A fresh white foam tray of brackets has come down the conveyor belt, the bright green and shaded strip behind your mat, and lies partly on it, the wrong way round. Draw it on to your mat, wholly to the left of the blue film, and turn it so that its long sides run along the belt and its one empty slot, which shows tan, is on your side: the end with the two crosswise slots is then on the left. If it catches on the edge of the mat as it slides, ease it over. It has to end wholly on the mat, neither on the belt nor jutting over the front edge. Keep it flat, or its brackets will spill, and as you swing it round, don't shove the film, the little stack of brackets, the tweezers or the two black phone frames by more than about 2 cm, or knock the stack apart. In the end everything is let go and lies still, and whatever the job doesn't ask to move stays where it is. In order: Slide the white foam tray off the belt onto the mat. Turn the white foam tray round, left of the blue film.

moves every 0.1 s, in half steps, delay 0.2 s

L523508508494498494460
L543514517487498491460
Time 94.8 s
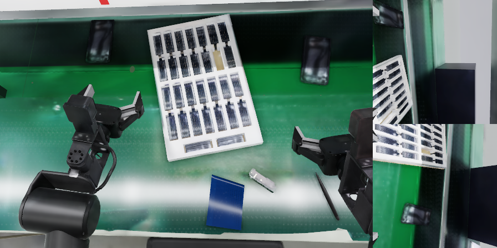C571 R556667302488558581599502513107e569661187 L448668328517528595598501482107e429663194

L562514526487498487467e512512549
L564516529487496487487e510510555
L566520527485498487500
L568520529485498485500
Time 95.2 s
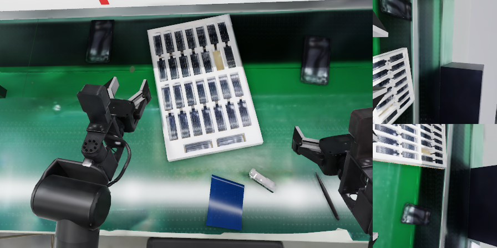C571 R556667302488558581599502513107e569661187 L456671332516535592599493485066e433665200

L568520531485498487500e530506556
L566520531485498487500e522502557
L562520532485498489500
L562522532485496487500
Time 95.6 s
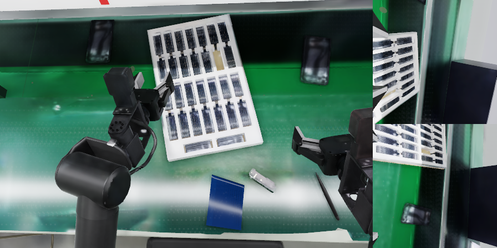C571 R556667302488558581599502513107e569661187 L470676338518544588598482489065e440667211

L564522531485496485500e518496555
L562526532485498487500
L559526536485498489500
L561524534485498487500e501488562
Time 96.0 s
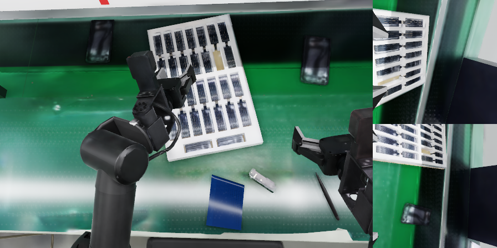C571 R556667302488558581599502513107e569661187 L482681344520552583596472495065e445666222

L559524536485498487500
L553530536485496489500
L557528536485496487500
L557532536483498487500e501474566
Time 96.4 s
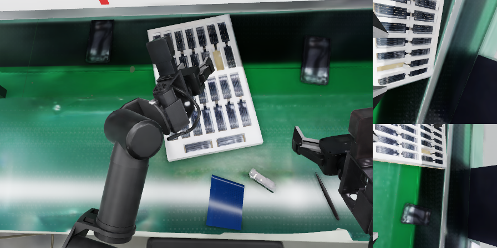C571 R556667302488558581599502513107e569661187 L494687351523559577593463501065e446664234

L551530534483498489500
L536526529487496493500
L532518524489496493500
L521510512494500496500
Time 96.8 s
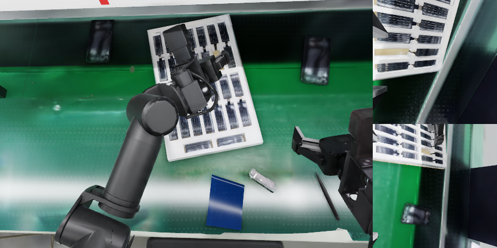C571 R556667302488558581599502513107e569661187 L504694357527566570589455508065e448659245

L515508511496500496500
L517512511496498494500e492484527
L517512511496500496500e490482529
L509512511496500500500
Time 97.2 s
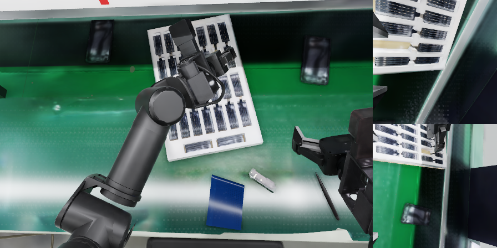C571 R556667302488558581599502513107e569661187 L509696360529568567586451512065e449656251

L509508509496498498500
L513506507496500496500
L513506509496500494500e490484525
L511506509496498496500e486480527
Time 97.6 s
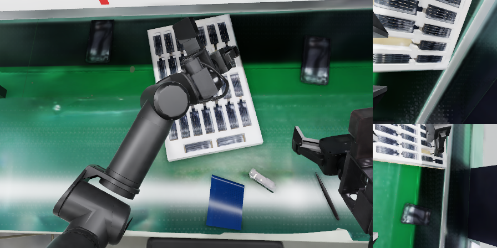C571 R556667302488558581599502513107e569661187 L511699362530570565586450514065e448653255

L500506506
hold
hold
hold
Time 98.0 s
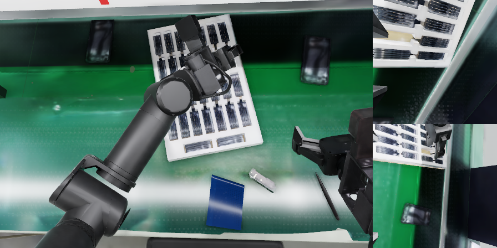C571 R556667302488558581599502513107e569661187 L513699363531570564584449515065e448651259

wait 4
L507516510
L514532521
L519536517
L517532511e514476525
L513528507
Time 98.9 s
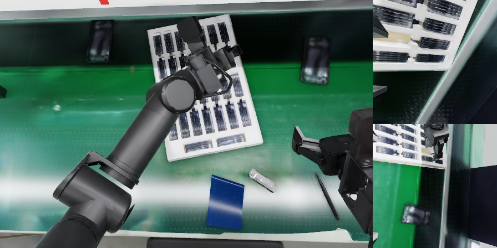C571 R556667302488558581599502513107e569661187 L513704366531570564584449516065e450649261

L508524505
L508518501
L510512499
L502506494498502504500
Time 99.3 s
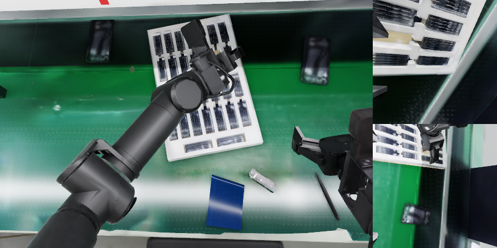C571 R556667302488558581599502513107e569661187 L515710368530571564584449516065e452645265

L493502490497502510500
L481502485493504517510
L475504482489504521510
L462512481486502523515
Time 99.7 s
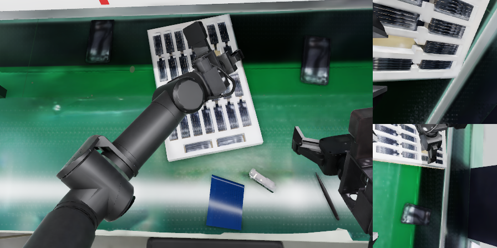C571 R556667302488558581599502513107e569661187 L514711366527573562587454517066e451644266

L456518479484502525510e483480519
L454520477482502525510e486478521
L450522478484504527507
L448522478484502523505
